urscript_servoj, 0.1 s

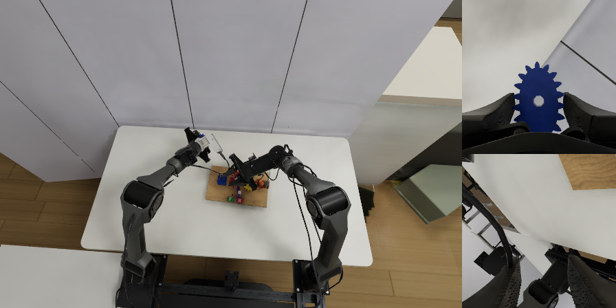R joints 27 112 -76 60 61 18, 309 16 176, -14 79 -60, -52 -58 -63, 38. L joints -19 115 -74 53 11 -10, 510 140 126, 73 -12 -67, 61 55 56, 61. Camera -95 6 1091, 49 0 -87, 3 -100 1
servoj([0.4790, 1.9469, -1.3203, 1.0437, 1.0571, 0.3112]) # right
rq_move(159) # right
servoj([-0.3362, 2.0106, -1.3002, 0.9203, 0.1993, -0.1783]) # left
rq_move(100) # left

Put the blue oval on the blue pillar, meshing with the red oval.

rq_move(157) # right
servoj([-0.3027, 1.9075, -1.1089, 0.9359, -0.0271, -0.2610]) # left
rq_move(205) # left
